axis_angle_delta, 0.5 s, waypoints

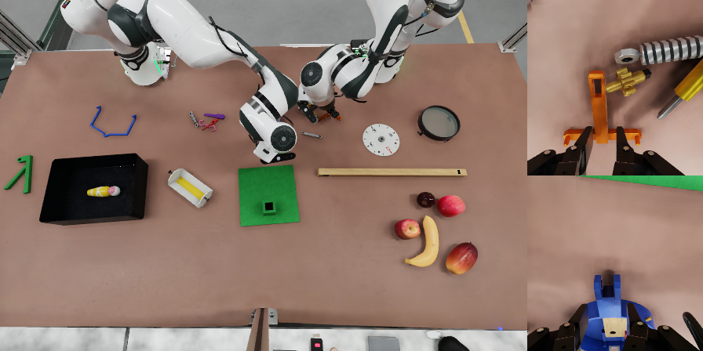R 332 33 57, -50 -10 -86, 21 -98 0, 45. L 202 295 27, -25 39 -89, -86 -51 1, 28. Camera 819 26 939, -33 -2 -94, 0 100 -2

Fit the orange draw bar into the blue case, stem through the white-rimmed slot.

right position: 0.0 0.0 0.0; gripper: 4.6
left position: 0.3 0.2 -0.6; rotation: -0.34 -0.85 0.40 1.2; gripper: 2.8
